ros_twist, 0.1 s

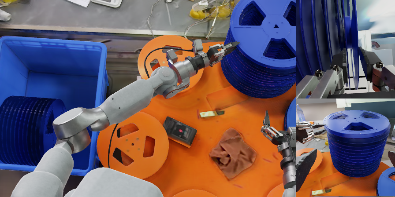R 539 -315 398, 92 29 -27, 29 -96 -3, 100. L 774 -122 306, 73 -68 -2, 1 -2 100, 18. Camera -24 -82 1567, 36 13 -92, 34 -94 0

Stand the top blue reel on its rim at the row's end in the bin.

right_twist: {linear: {x: 0.000, y: 0.000, z: 0.000}, angular: {x: 0.00, y: 0.00, z: 0.00}}
right_gripper: {position: 0.100}
left_twist: {linear: {x: -0.048, y: 0.044, z: 0.144}, angular: {x: -0.05, y: 0.03, z: 0.01}}
left_gripper: {position: 0.000}
